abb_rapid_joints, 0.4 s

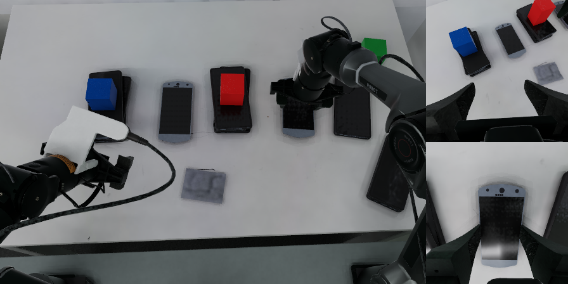R joints 16 116 -76 -4 51 23, 381 -193 19, 10 -1 -99, -9 -100 0, 69. L joints -22 57 -29 -7 29 6, 230 196 118, 52 -21 -83, -38 -93 0, 93. Camera -13 11 728, 40 -2 -92, -2 -100 1
T_ROB_R: MoveAbsJ [16.5,116.4,-76.4,-4.3,51.0,23.0], vmax, fine, tool0;
T_ROB_R: g_MoveTo 69.4;
T_ROB_L: MoveAbsJ [-22.3,57.5,-28.9,-6.8,29.5,5.8], vmax, fine, tool0;
T_ROB_L: g_MoveTo 92.8;

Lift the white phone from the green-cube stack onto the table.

T_ROB_R: MoveAbsJ [16.7,116.7,-76.3,-5.1,49.5,23.3], vmax, fine, tool0;
T_ROB_R: g_MoveTo 64.6;
T_ROB_L: g_MoveTo 93.8;
